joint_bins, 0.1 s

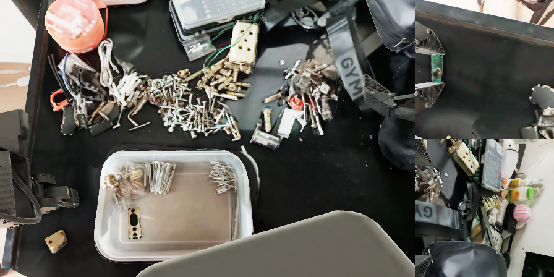R joints 25 -12 -32 -155 -4 72 41, 374 -330 157, 79 22 -58, 26 -97 -1, 108. L joints -68 77 -97 -124 140 35 63, 264 281 13, 0 0 -100, 3 -100 0, 41. Camera 142 21 802, 24 -5 -97, -19 -98 0

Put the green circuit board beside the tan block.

128 128 128 128 128 128 128 246 128 128 128 128 128 128 128 0
